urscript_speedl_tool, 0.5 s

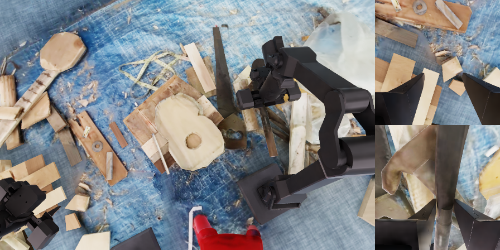R 256 665 195, 6 99 -15, 98 -4 17, 22. L -378 585 -104, 18 97 18, 75 -1 -66, 56. Camera 719, 0 98 19, 100 0 0

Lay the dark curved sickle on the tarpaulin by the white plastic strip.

speedl(in_tool([-0.011, -0.020, -0.077, -0.02, 0.03, -0.08]), a=5) # right
rq_move(255) # right
speedl(in_tool([0.000, 0.000, 0.000, 0.00, 0.00, 0.00]), a=5) # left
rq_move(89) # left
